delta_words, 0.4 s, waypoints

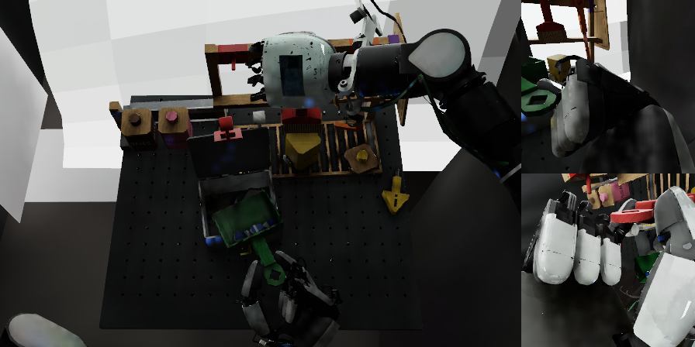R 44 613 442, -3 100 4, 100 3 -2, 17, tips 52 100 73, 53 57 77, 28 80 14, 41 79 -2, 54 79 -14. L -4 737 202, -40 18 90, 91 -1 41, 18, tips 39 -95 72, 39 -51 74, 23 -73 15, 37 -72 0, 53 -72 -12. Camera 851, -2 90 43, 100 2 0

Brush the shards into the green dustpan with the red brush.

R left 57 down 1 away 15 tipnear 1 ccw 1 close 17t500500500m500500500 L right 0 close 18t500500500i500500500
